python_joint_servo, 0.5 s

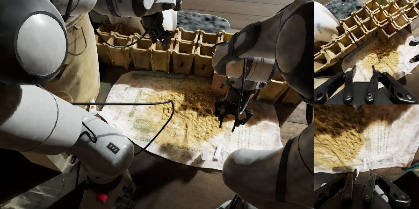R joints -17 -2 29 -148 9 121 11, 302 -136 121, -44 3 -90, -12 -99 2, 45. L joints -16 -23 13 -143 -2 134 27, 478 188 318, 23 -13 -97, -51 -86 -1, 55. Camera -206 -27 845, 58 20 -79, 30 -95 -2
right.servo_j([-0.293, -0.035, 0.507, -2.588, 0.164, 2.108, 0.200])
right.gripper.move(0.045)
left.servo_j([-0.282, -0.396, 0.235, -2.487, -0.029, 2.332, 0.479])
left.gripper.move(0.055)

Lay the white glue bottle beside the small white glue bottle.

right.servo_j([-0.295, -0.096, 0.494, -2.581, 0.204, 2.031, 0.145])
right.gripper.move(0.046)
left.servo_j([-0.283, -0.396, 0.235, -2.487, -0.029, 2.333, 0.477])
left.gripper.move(0.054)
